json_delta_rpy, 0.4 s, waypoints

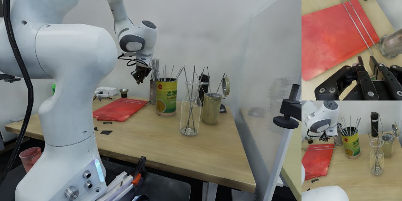R 588 151 204, 38 41 -83, 90 -39 21, 20. Camera -218 -335 386, 85 43 -31, 45 -89 0

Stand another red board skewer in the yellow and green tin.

{"arm": {"position": {"x": 80.4, "y": 80.7, "z": -92.3}, "rotation": {"roll": -19.8, "pitch": 14.9, "yaw": 15.3}, "grip": 0.22}}
